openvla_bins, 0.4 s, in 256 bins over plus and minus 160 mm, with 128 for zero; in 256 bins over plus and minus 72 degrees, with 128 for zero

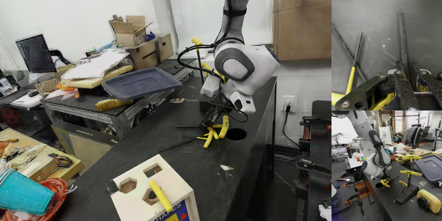R 143 55 793, -47 63 62, 35 -50 79, 16. Camera 463, -22 -86 -47

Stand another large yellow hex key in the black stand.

128 128 128 129 129 128 44
